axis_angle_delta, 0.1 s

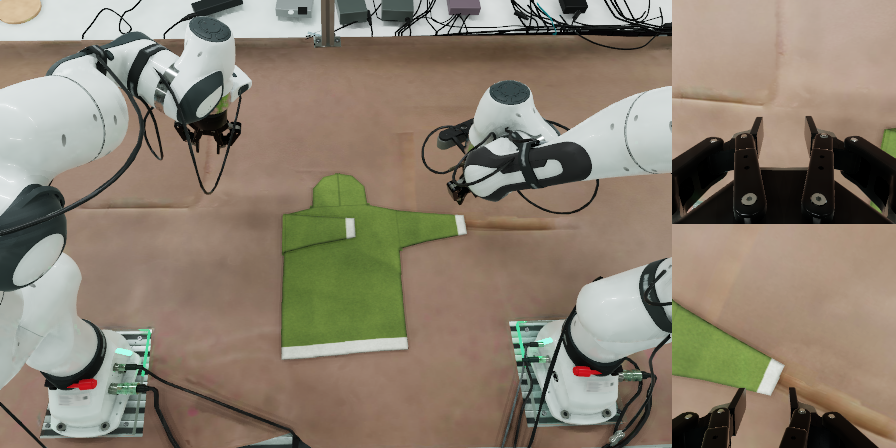R 347 -321 112, -1 -2 -100, 41 -91 2, 43. L 436 282 202, 2 22 -98, 0 -98 -22, 42. Camera -233 20 1125, 45 -2 -89, -3 -100 1

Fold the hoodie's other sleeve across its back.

right position: -0.9 0.1 -1.6; rotation: 0.20 -0.04 -0.98 7.1; gripper: 4.3
left position: 1.5 2.9 0.0; rotation: -0.90 0.04 -0.43 4.8; gripper: 4.2
